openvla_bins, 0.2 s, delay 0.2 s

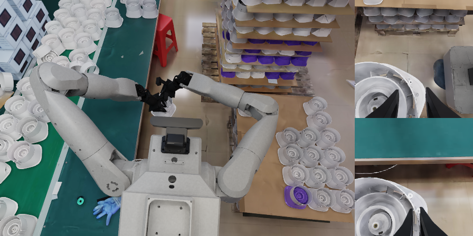R -94 -146 1311, -65 32 68, 7 -88 48, 8. L -74 -55 1254, 65 39 65, -5 88 -48, 31. Camera 1496, 1 -49 -87

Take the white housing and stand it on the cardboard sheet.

128 130 130 128 128 128 0 128 127 128 128 128 129 101
